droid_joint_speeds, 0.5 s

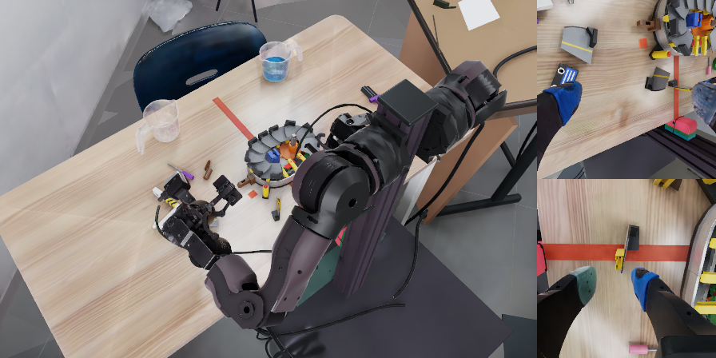R joints 22 29 -63 100 26 29 -54, 171 -3 62, -1 34 -94, 100 3 0, 29. L joints 15 -53 -12 96 -85 -13 61, 238 242 156, 41 -52 -75, -8 -84 54, 93. Camera -261 462 1105, 43 -31 -85, -59 -81 0

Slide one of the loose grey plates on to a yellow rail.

[0.05, -0.03, -0.12, -0.13, -0.05, -0.06, 0.13, 0.68, 0.00, 0.00, 0.00, 0.00, 0.00, 0.00, 0.00, 0.00]
